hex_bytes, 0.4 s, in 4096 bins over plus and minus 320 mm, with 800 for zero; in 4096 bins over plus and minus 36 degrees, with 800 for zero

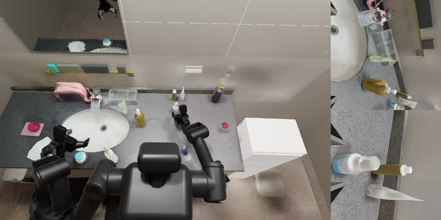R 114 1157 625, -20 55 81, 97 0 24, 58. L -434 937 365, 34 58 74, 91 1 -42, 107. Camera 1235, 2 87 48, 100 -2 0

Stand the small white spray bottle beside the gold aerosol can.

7FA7F9881806802809775800800800800800800000
